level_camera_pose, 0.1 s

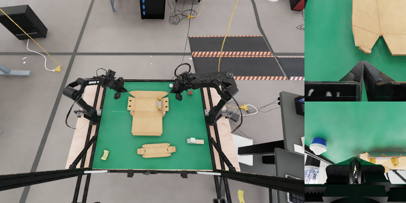R 155 979 532, -71 70 2, -4 -1 -100, 0. L -229 980 542, 71 71 -2, -3 -1 -100, 0. Camera 1027, -1 91 41, 100 1 0
R539745383429570502496499400000 L443745386571571498497499400000

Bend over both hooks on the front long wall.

R539749383429570503496500400000 L443749386570571497497499400000
